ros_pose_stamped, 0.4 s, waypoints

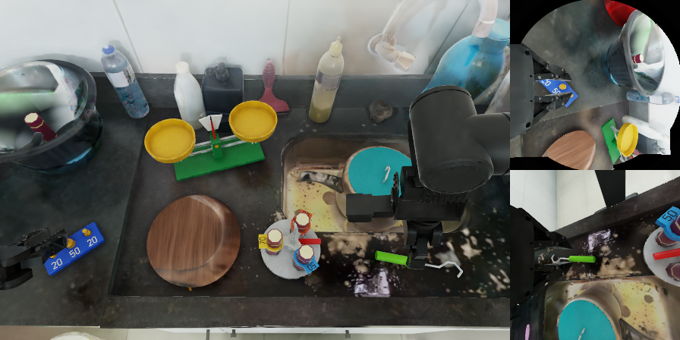R 310 -167 47, -19 -26 -95, 97 -20 -14, 34. L 345 571 74, 64 -3 -77, -4 -100 0, 32. Camera 140 162 691, 50 -1 -87, -1 -100 0
right_pose: {position: {x: 0.3099, y: -0.1667, z: 0.0470}, orientation: {x: 0.758, y: 0.632, z: -0.156, w: 0.038}}
right_gripper: {position: 0.0342}
left_pose: {position: {x: 0.3451, y: 0.5708, z: 0.0744}, orientation: {x: 0.940, y: -0.021, z: 0.341, w: 0.006}}
left_gripper: {position: 0.0318}

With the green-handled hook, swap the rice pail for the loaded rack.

right_pose: {position: {x: 0.3097, y: -0.1723, z: 0.0461}, orientation: {x: 0.757, y: 0.630, z: -0.165, w: 0.043}}
right_gripper: {position: 0.0337}
left_gripper: {position: 0.0325}
